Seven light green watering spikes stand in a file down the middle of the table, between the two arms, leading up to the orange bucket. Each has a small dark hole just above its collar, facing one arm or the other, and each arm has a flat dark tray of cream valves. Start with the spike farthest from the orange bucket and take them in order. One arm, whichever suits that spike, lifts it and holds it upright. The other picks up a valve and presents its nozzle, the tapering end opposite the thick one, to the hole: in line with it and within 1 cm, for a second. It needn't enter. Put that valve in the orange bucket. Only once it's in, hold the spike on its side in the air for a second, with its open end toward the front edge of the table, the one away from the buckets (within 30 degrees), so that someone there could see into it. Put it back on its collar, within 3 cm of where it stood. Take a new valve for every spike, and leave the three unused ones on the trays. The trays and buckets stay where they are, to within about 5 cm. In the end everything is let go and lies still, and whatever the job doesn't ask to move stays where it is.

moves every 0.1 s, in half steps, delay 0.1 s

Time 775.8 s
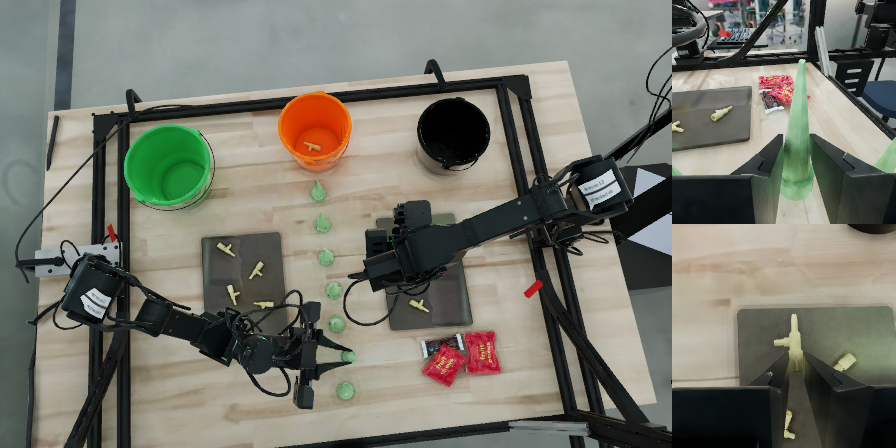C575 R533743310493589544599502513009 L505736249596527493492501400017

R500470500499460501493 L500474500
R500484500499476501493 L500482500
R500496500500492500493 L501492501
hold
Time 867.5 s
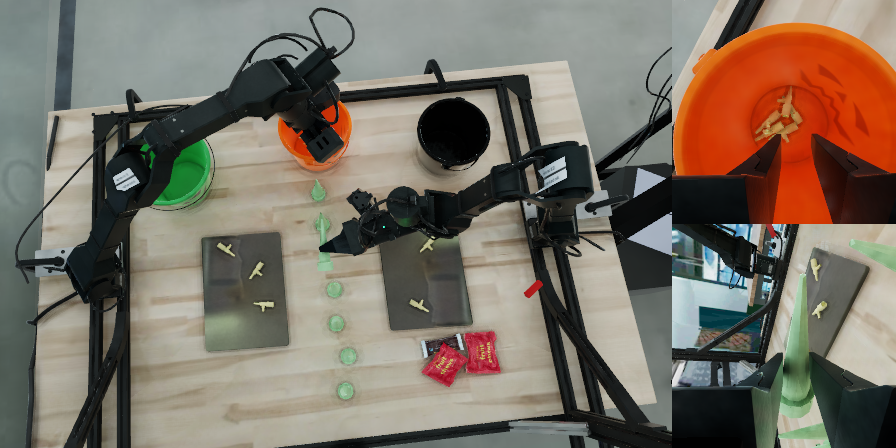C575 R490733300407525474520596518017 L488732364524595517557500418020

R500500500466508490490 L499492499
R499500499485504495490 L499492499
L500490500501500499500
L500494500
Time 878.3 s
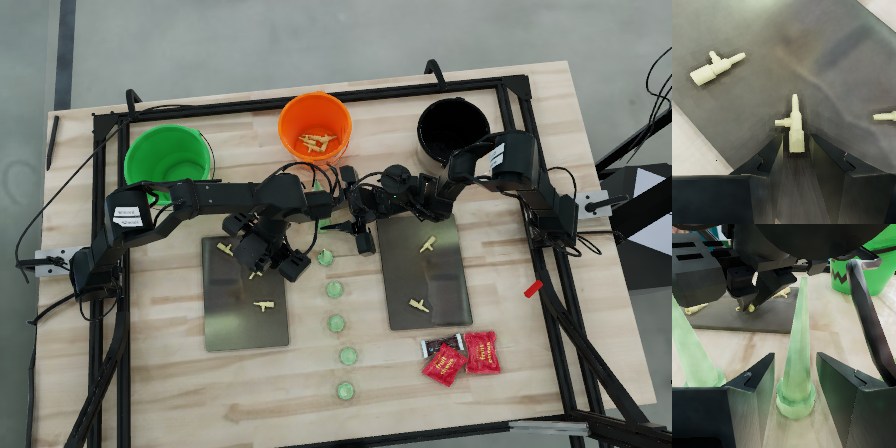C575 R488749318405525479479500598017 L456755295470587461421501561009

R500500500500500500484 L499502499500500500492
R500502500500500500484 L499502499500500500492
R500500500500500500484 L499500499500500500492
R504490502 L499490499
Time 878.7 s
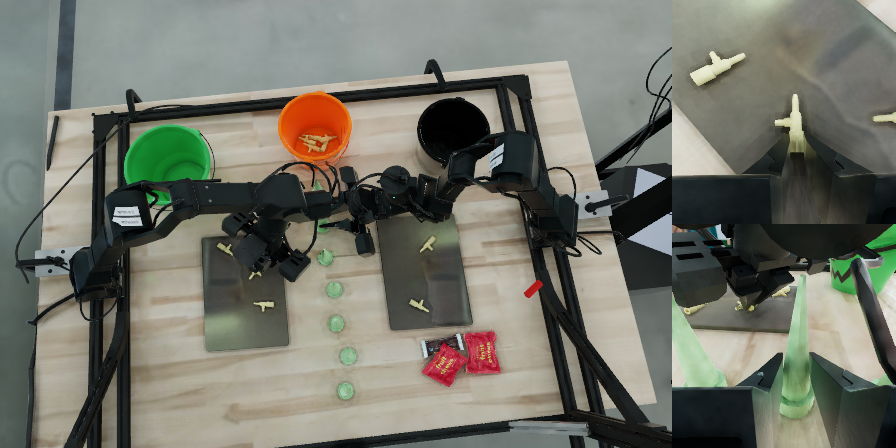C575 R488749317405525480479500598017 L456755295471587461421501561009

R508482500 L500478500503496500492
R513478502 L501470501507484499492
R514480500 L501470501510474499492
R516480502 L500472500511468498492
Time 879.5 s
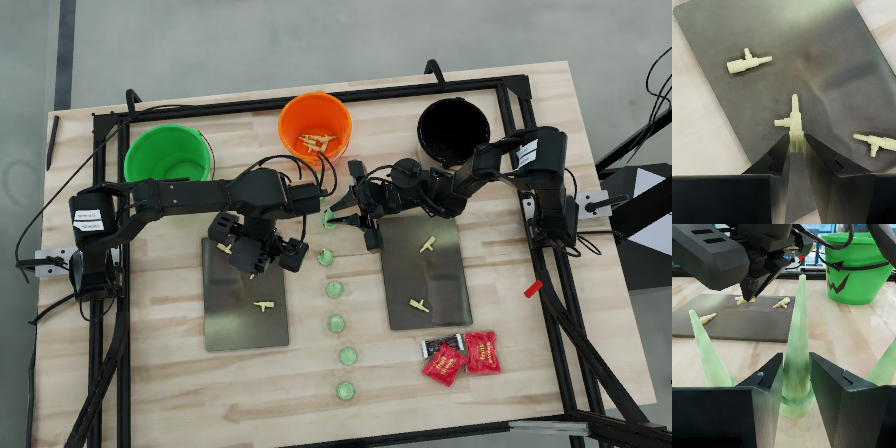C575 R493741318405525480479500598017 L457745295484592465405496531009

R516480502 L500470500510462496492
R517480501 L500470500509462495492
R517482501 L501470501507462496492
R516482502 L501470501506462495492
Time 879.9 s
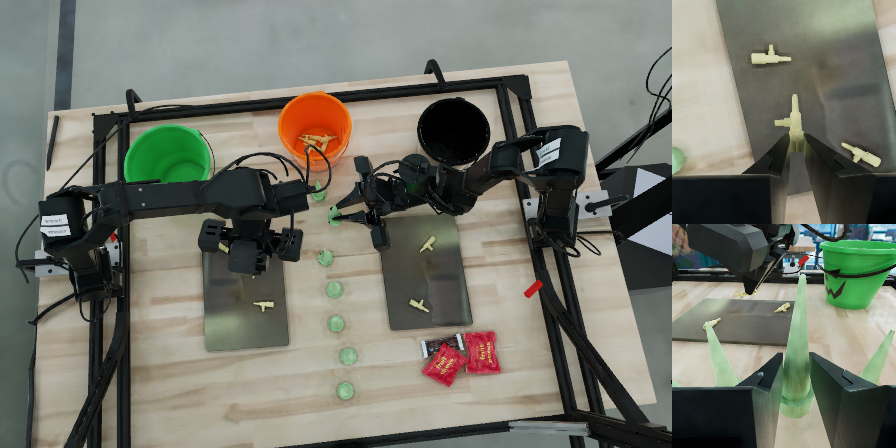C575 R496737318405525480479500598017 L457739295495595469400497505009

R516482502 L501470501506462495492
R511488500 L500482500501434510492
R504496499 L501494499496404525492
L500500500497434520492
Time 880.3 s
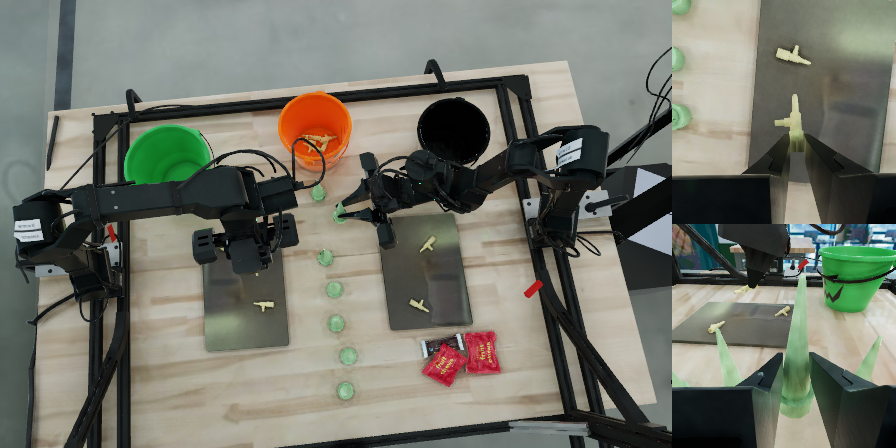C575 R498734319405525480479500598017 L458735295502596471408490461009

L500498500500478506492
hold
hold
hold
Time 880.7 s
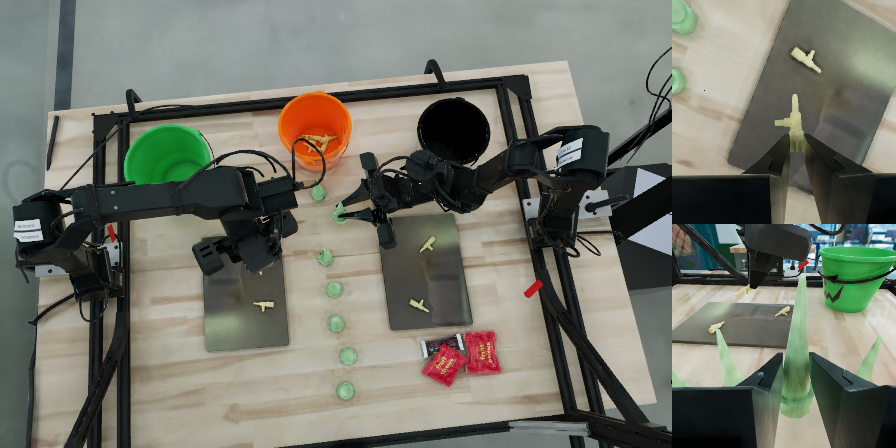C575 R498734319405525480479500598017 L458735295502596471413488452009

hold
L503502503500498500492
L514504509502488496492
L528510518503476492492
L540514525503464489492
L550514533503456486492
L555512539502450482492
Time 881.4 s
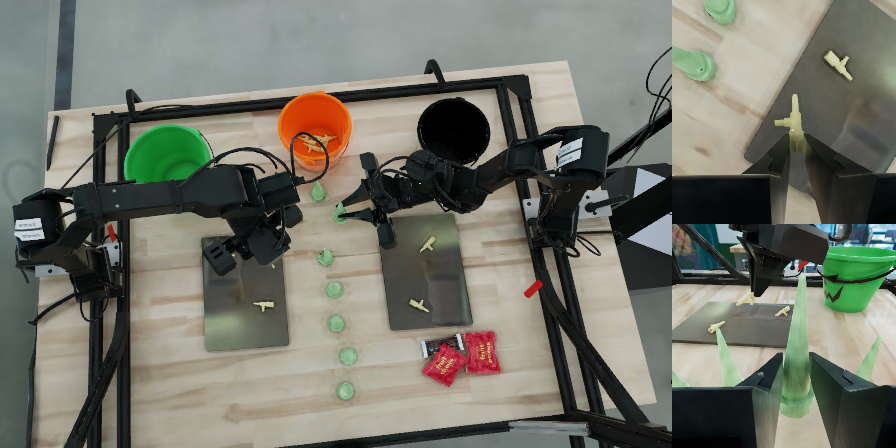C575 R498734319405525480479500598017 L465738299515596476425495434009

L559510543499446479492
L562506546496442479492
L559500549494442476492
L556496549492444474492
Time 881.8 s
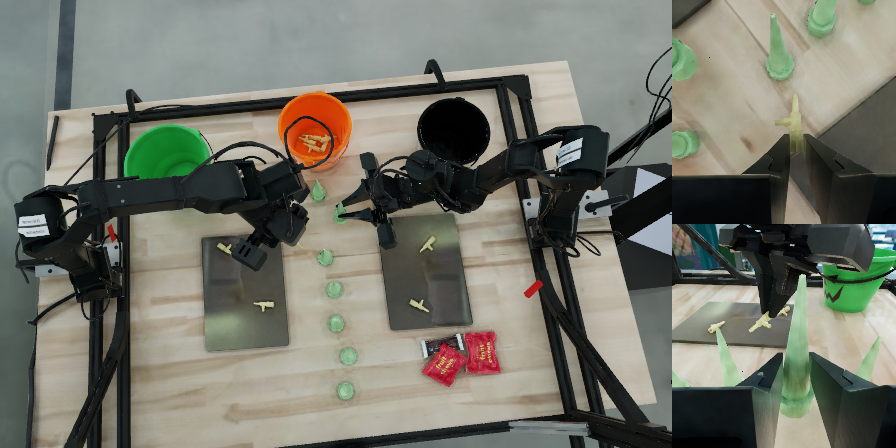C575 R498734319405525480479500598017 L478739309537592485457503410009

L551494546491450476492
L544490541489456477492
L531492534489462480492
L523492528491472484492
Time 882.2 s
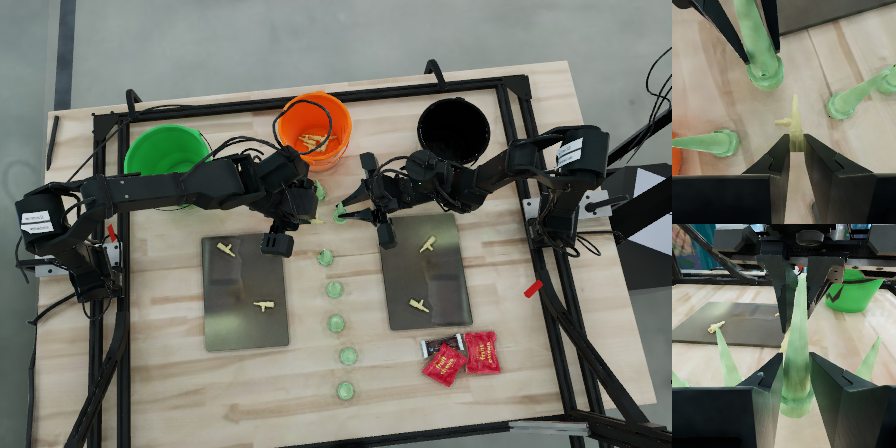C575 R498734319405525480479500598017 L487738317554584495488502401009

L514496515495484491492
L505496506499494496492
hold
hold
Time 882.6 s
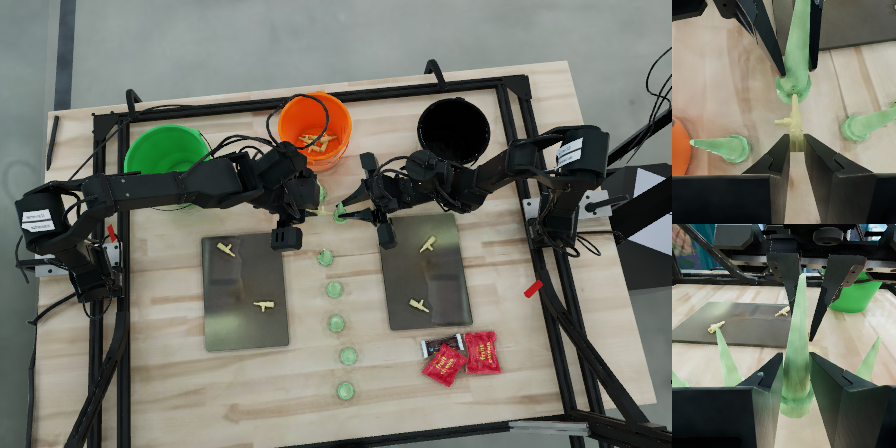C575 R498734319405525480479500598017 L488738319558582497495500400009

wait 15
L496490501
L492482500
L487478501
L487478501
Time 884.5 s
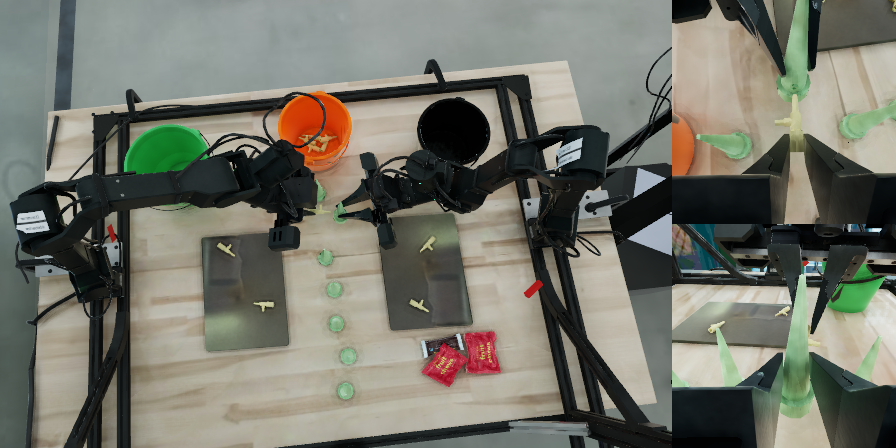C575 R498734319405525480479500598017 L487735319558582498495500400009

L487476501
L489476500
L487478498
L487476498
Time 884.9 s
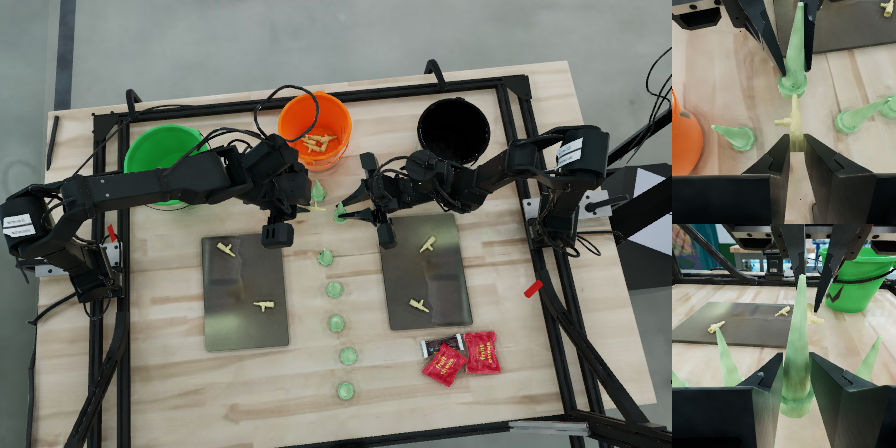C575 R498734319405525480479500598017 L484730319558582498495500400009

L487476501
L487478501
L493486501
L497496500
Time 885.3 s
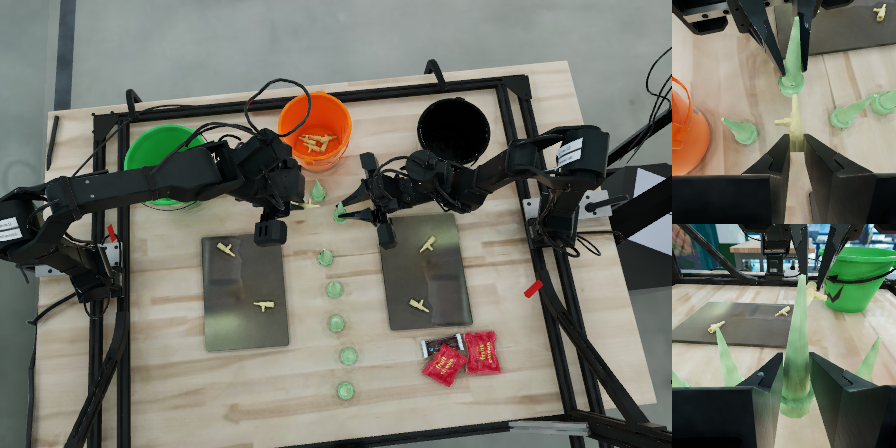C575 R498734319405525480479500598017 L482726320558582498495500400009

hold
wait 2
L503500503500498503492
L507496516498494504492
L514492536497486506492
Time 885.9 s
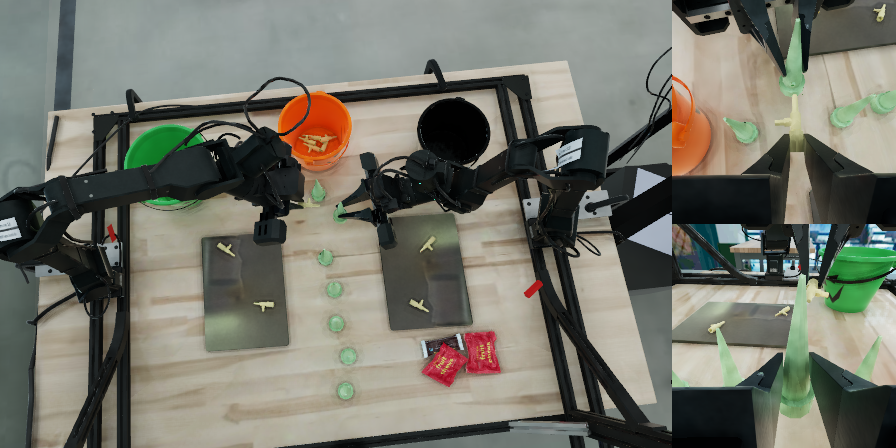C575 R498734319405525480479500598017 L483726321557582498496500400009

L521488552497478508492
L522488567495472513492
L523488577495468513492
L518488584495464513492
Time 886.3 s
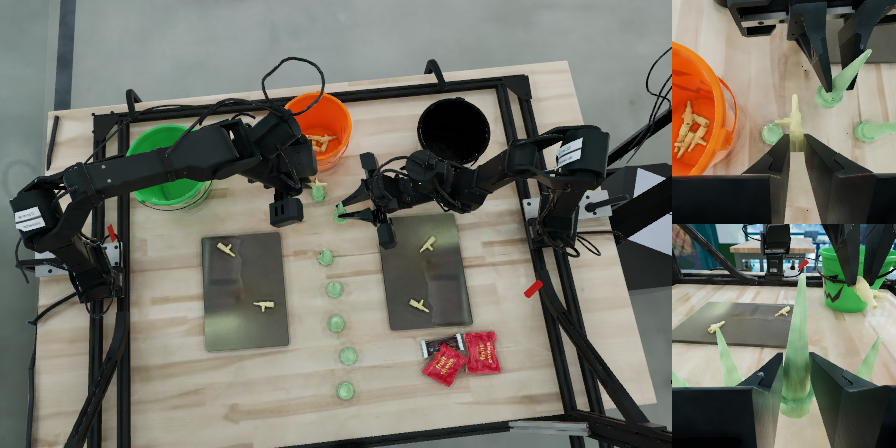C575 R498734319405525480479500598017 L487724333550586505514498401009

L514490588495462513492
L507494587495462513492
L502498584495464513492
L498500576497466511492
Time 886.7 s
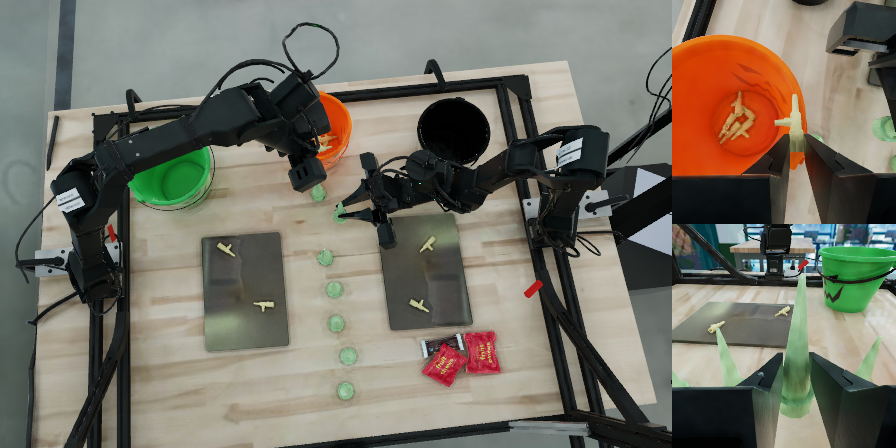C575 R498734319405525480479500598017 L489723351539591514539497408009

L494502566497470511492
L492502556498474510492
L493502539498480507492
L495502524500488503492
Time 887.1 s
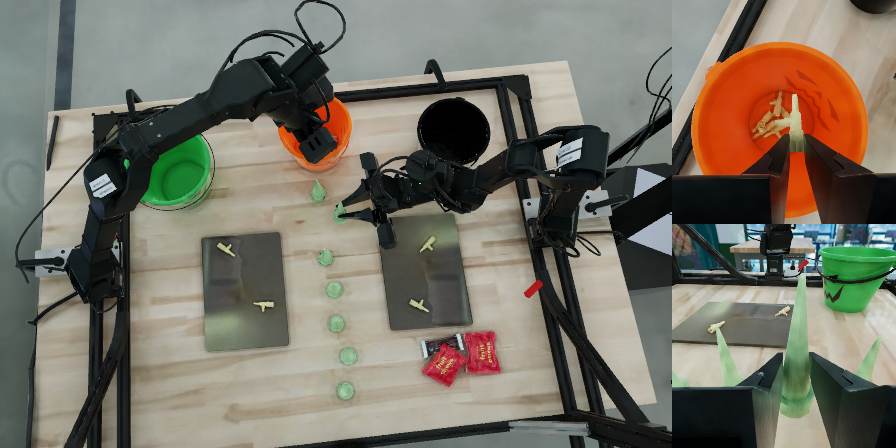C575 R498734319405525480479500598017 L488723362530593519555499417009

L500500508
hold
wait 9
L501510501499500501492
L503522503497500503492
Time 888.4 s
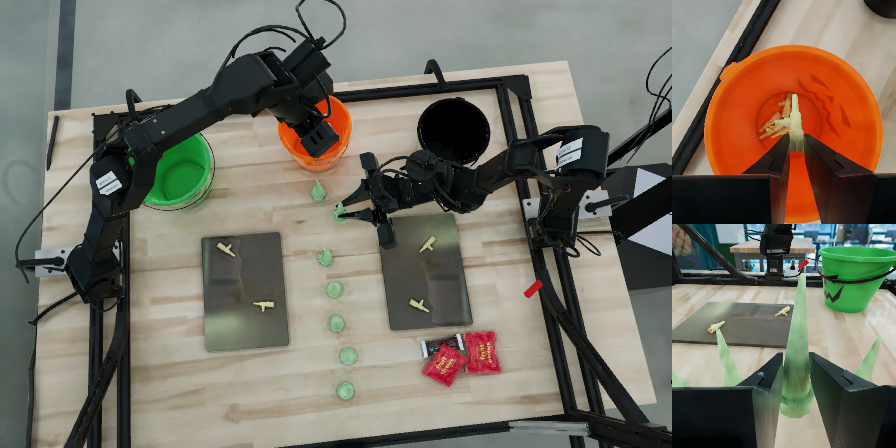C575 R498734319405525480479500598017 L487724363529594520557500418009

L503528503497500506492
L503526503497500506492
L501526501497500506492
L503528503496500504492
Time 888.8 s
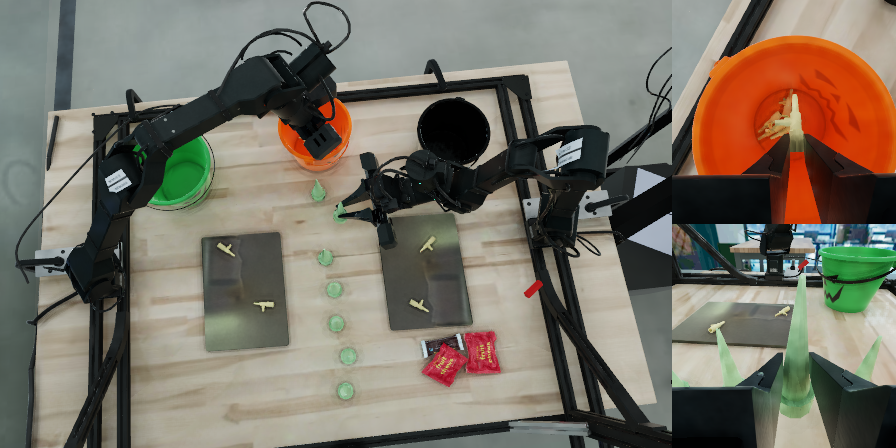C575 R498734319405525480479500598017 L488729364526595518557500418009

L503526503496500504492
L503526503497500506492
L503528503
L503528503498498504492
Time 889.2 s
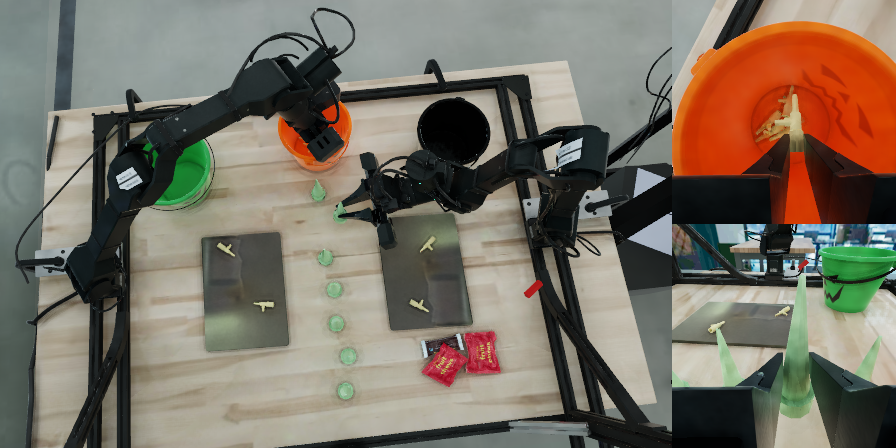C575 R498734319405525480479500598017 L488735364523596516557500418009

L501528501496500504492
L503526500496500504492
L504526502496500504492
L503528503497500506492
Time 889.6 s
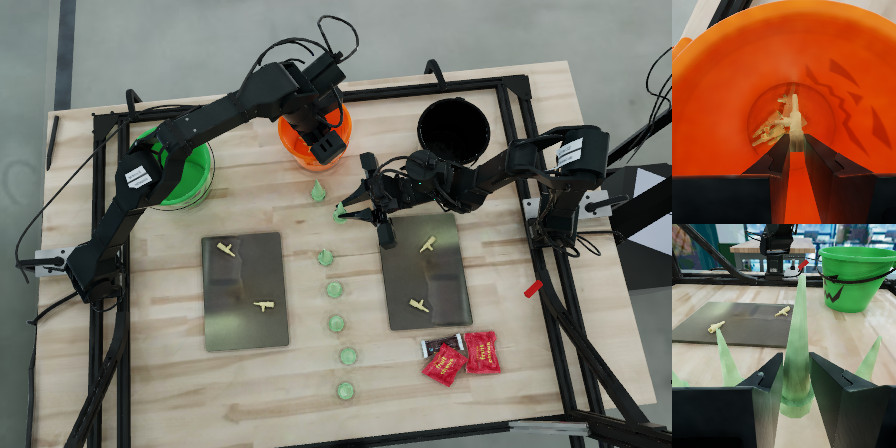C575 R498734319405525480479500598017 L489741365520597514557500418009

L504526502497500506492
L503526503497500506492
L501518501497500503514
L499508501499500501513
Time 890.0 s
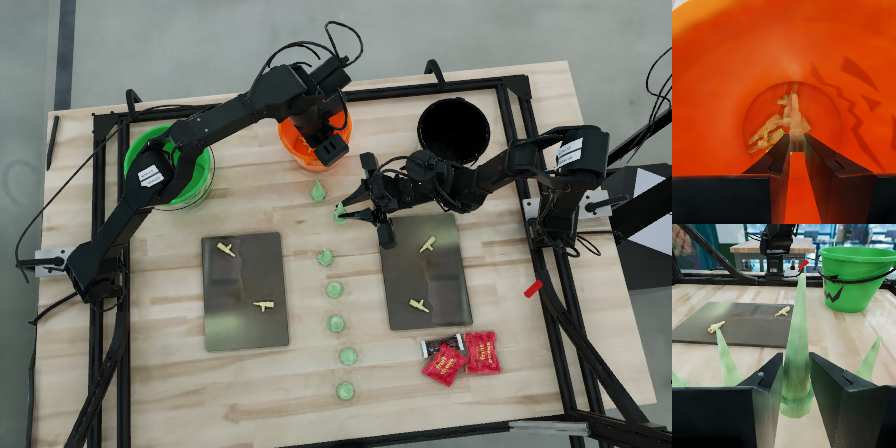C575 R498734319405525480479500598017 L489745365516598511557500418010

L500502500500500500510
hold
L499490499501500499500
L497480497502500496500
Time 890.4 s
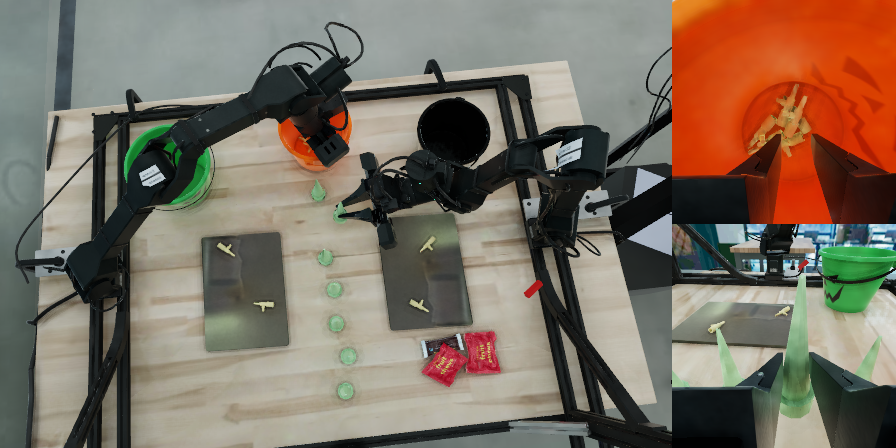C575 R498734319405525480479500598017 L489745365517598512557500418020

R500500500456510491490 L496470496503500494500
R500500500413520483490 L496468498504500493500
R501502501393526480490 L496470498503498494500
R500500500402524480490 L497474497504500496500
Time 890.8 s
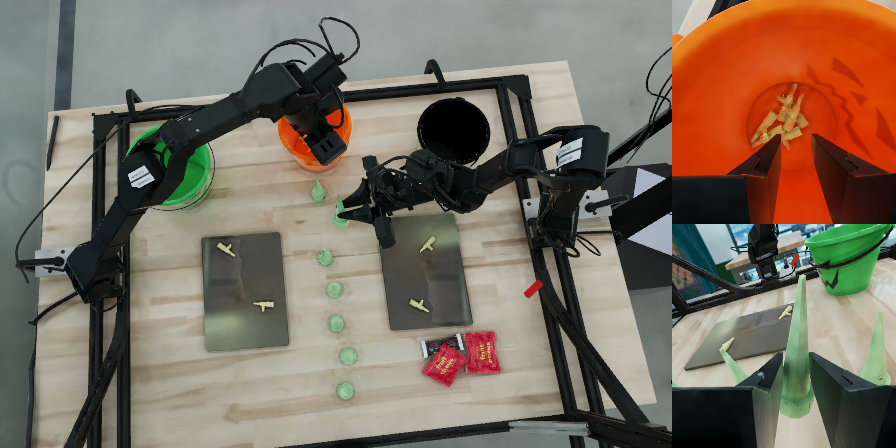C575 R498734319405524480493545589017 L489739365520597514557500418020

R500502500435516487490 L497480497
R500500500440514488490 L496484498503500497500
R500498500437516488490 L497482500
R500500500430516486490 L497480497502500496500
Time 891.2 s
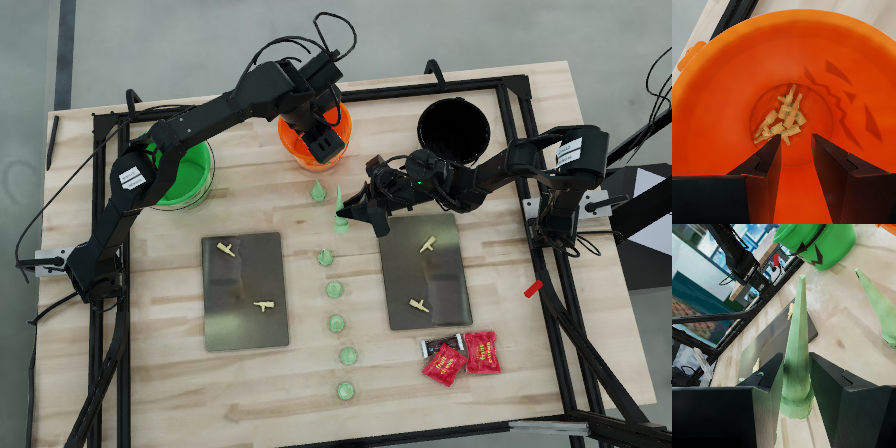C575 R498733319405524481507577564017 L488736364522596516557500418020

R501502501458510493490 L500486500
R501500499463508493490 L499490499
R501500499456510491490 L499488499501500499500
R500502500448512488490 L499484499
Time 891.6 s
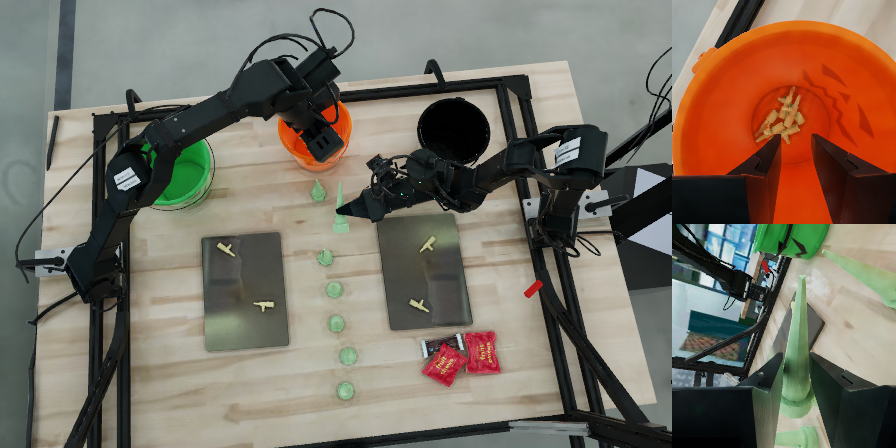C575 R498733319405524482517592534017 L488733364524596517557500418020

R500502500452512490490 L497486500503500497500
R501502501466508493490 L497490500
R500500500483504497490 L499492499
L499490499500500497500
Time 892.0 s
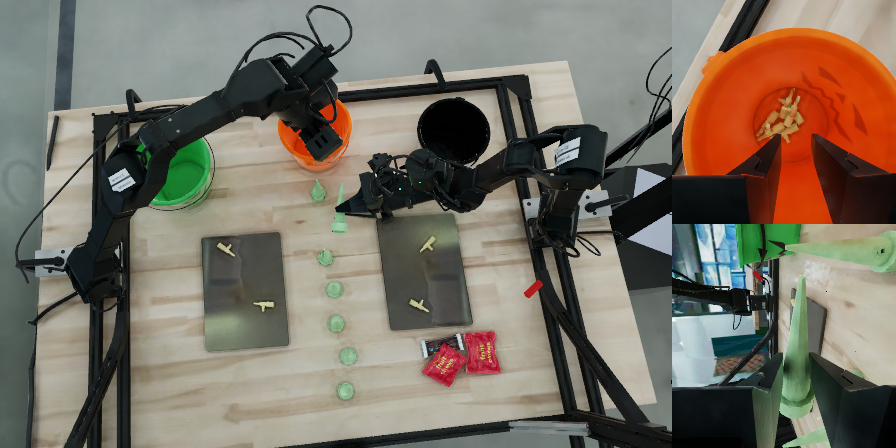C575 R497733319405525482524597504017 L488731364525595518557500418020

L500492500
L499492501
L500492500
L499494499
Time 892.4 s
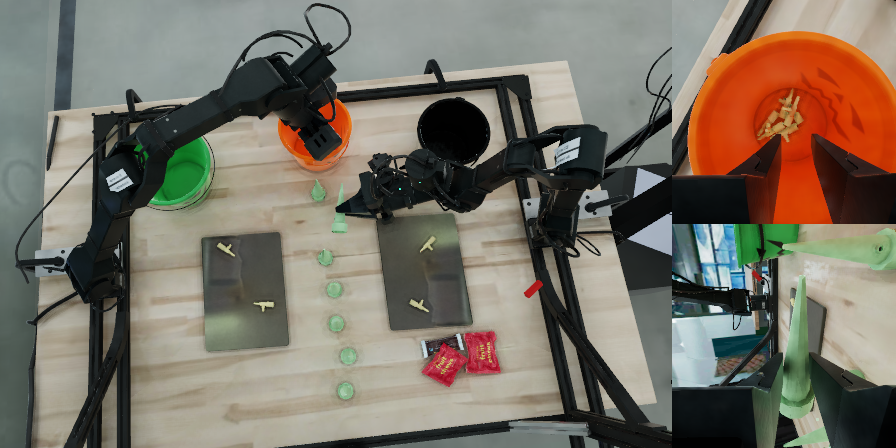C575 R497733319405525482525597505017 L488729364526595518557500418020

L500492497503500497500
L499492499
L499494501
L500492500
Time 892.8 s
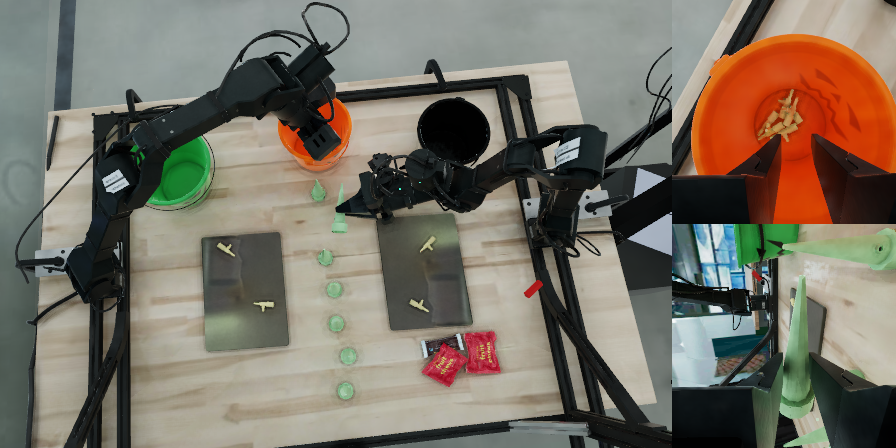C575 R497733319405525482525597505017 L488728363527594519557500418020

L499490499501500499500
L499494499
L499494499
L499492499503500497500
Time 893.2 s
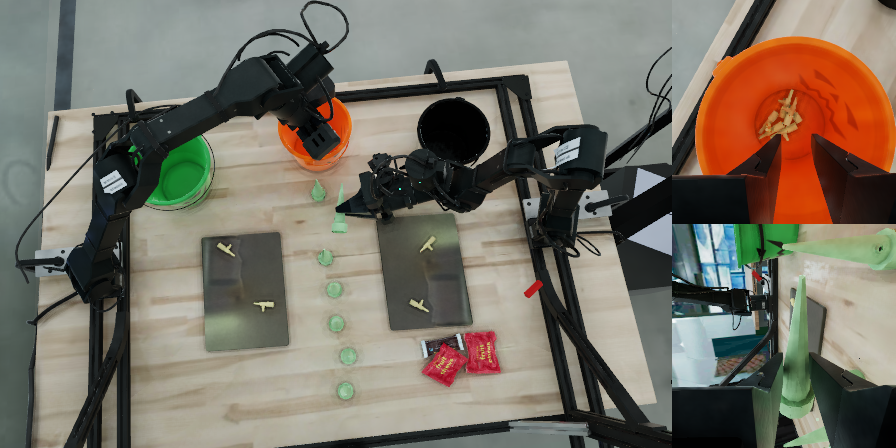C575 R497733319405525482525597505017 L487727363527594519557500418020

L499492499
hold
hold
hold
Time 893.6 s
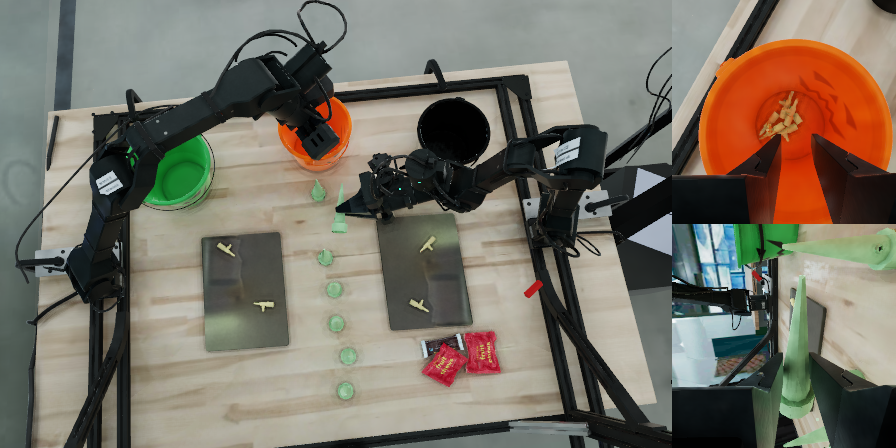C575 R497733319405525482525597504017 L487726363528594520557500418020

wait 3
R500500500544490509490 L497498491503500494520
R500500500587480517490 L495498486506502489520
R500500500610474521490 L495498483510504485512
R500500500607474520490 L492498483510504485500
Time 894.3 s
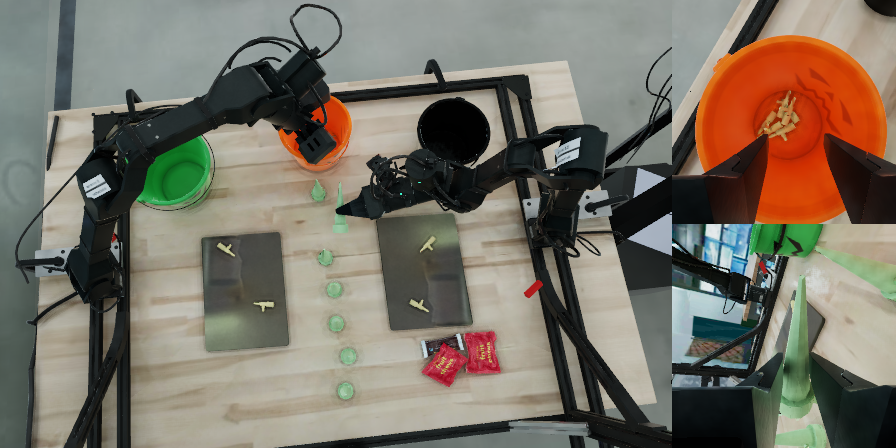C575 R497733319405524481512585551017 L486726361534591524557500418039

R500500500607474520490 L494496481509504486500
R501500501607474520490 L492496483509504486500
R500500500608474522490 L492496483510504485500
R500500500607474520490 L494498481509504483500
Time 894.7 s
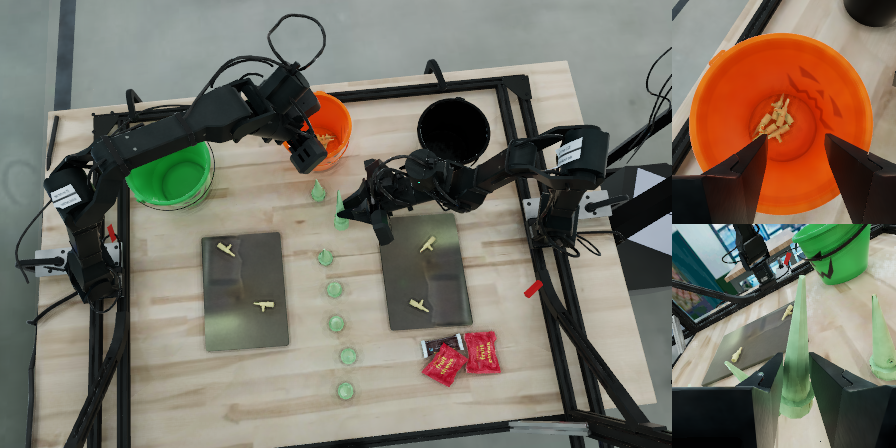C575 R498734319405524480487528595017 L485725357544585529555500416039

R496510498566484512490 L495496483509504483500
R489518497523494504490 L493494484509504486500
R484522498 L492496483509504486500
R483518499 L494496481509504486500
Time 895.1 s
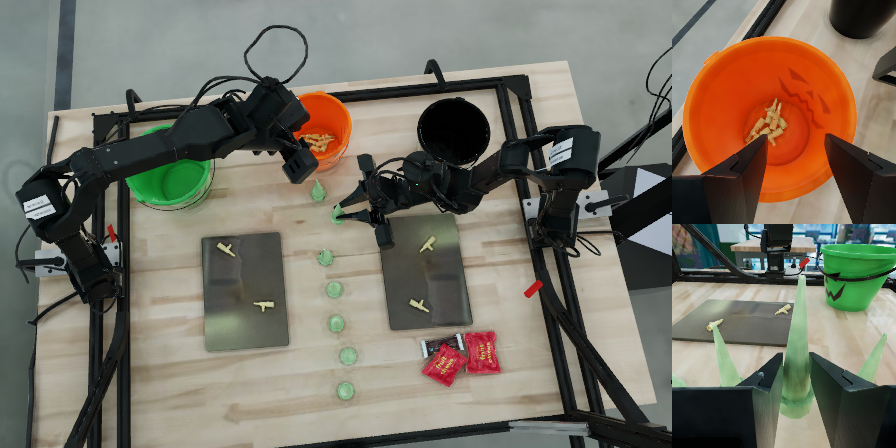C575 R496737318405525479479500598017 L483724354553578533552500415039

R483520499 L494496481509504483500
R482520498 L494496481509504483500
R482520498 L492494483509504483500
R484520498 L492494483510504485500
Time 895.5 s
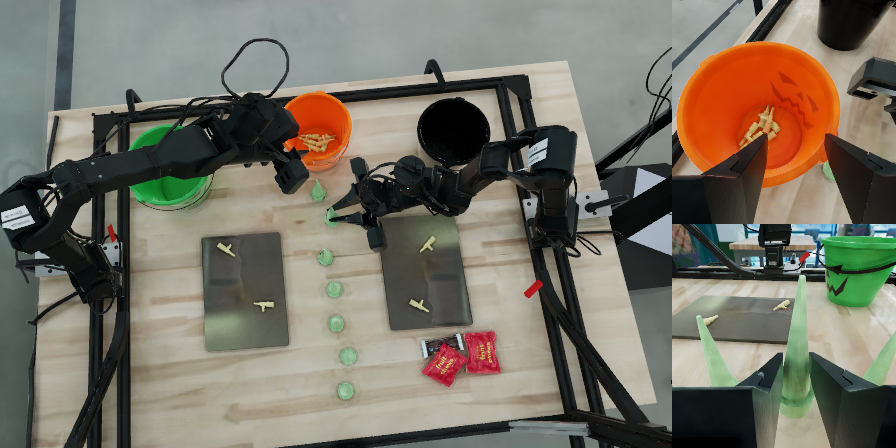C575 R492741318405525479478500598017 L482723350562570536550500413039

R484522498 L494496481510504485500
R484522498 L494496481508504485500
R487522498 L492496483508504485500
R489524500 L492496483508504485500
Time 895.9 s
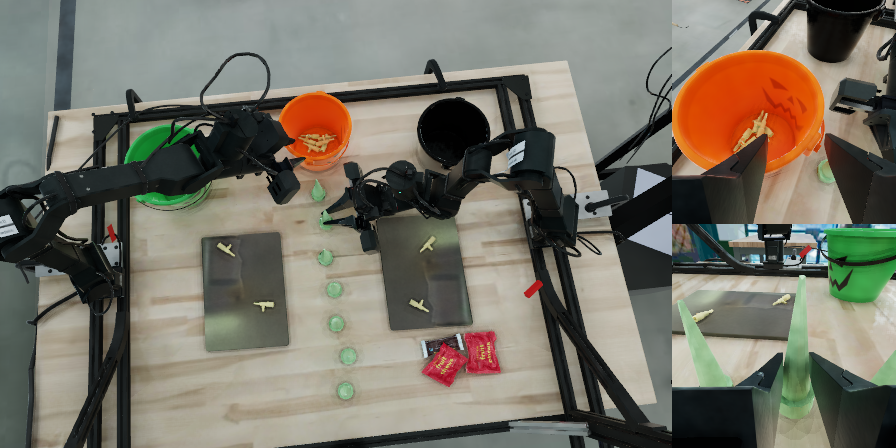C575 R490745318405525479478499598017 L481722347569561538548500412039

R490520498 L492496483509504483500
R493514498 L492496480509506483500
R496510498 L494498481508504485500
R497506500 L494498481508504485500
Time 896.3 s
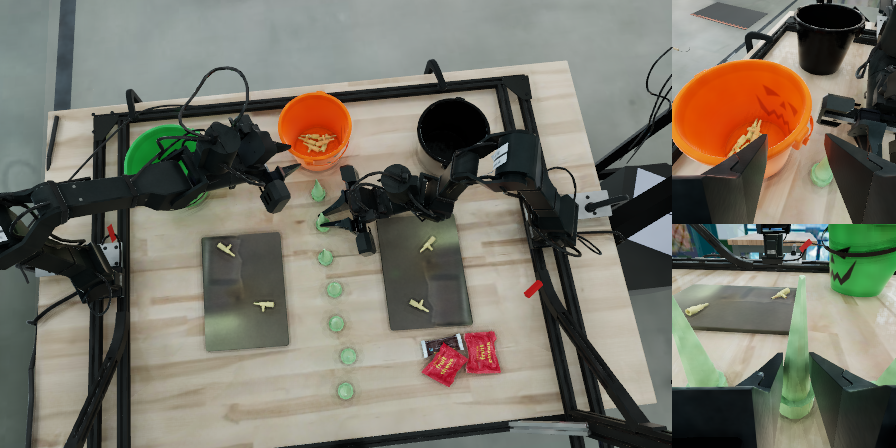C575 R488748318405525479478499598017 L479722343577550539545500411039

R499504499 L495504483509504486500
L495508483507504488500
R500502500497500500525 L499512487505502490500
R500502500499500501525 L500518489503502492500
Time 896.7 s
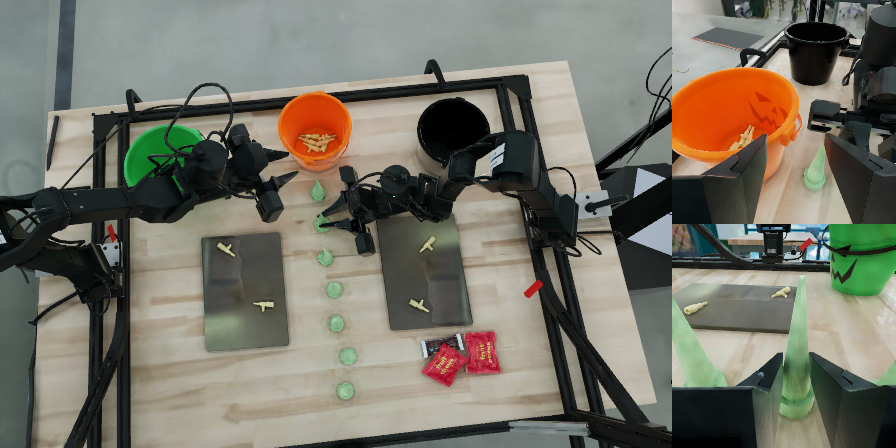C575 R488749318405525479478500598019 L478723339582541539543501410039

R499502501500500500520 L502518493503502494500
L502520493502502496500
R511498500 L502520493
R523494504 L503520494502500496500
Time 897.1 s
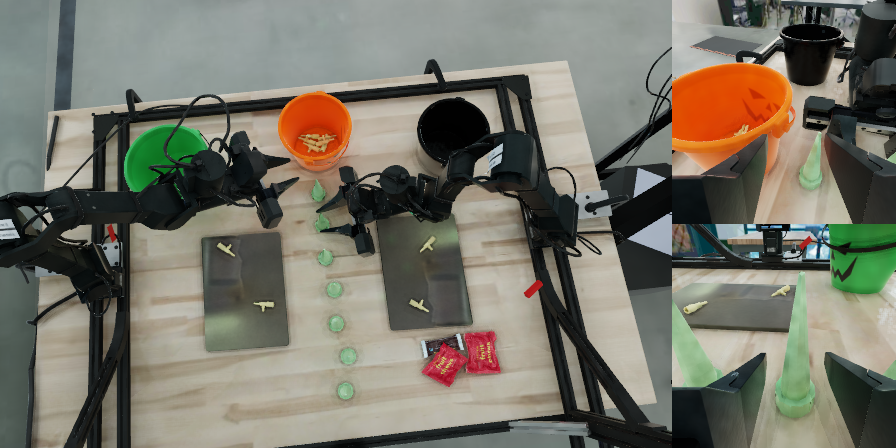C575 R488749318405525479479500598040 L478726338584538539542500409039

R530494505 L503518494
R530494505 L502520496
R530496502 L503520494501500499500
R530496500 L503520494502500496500
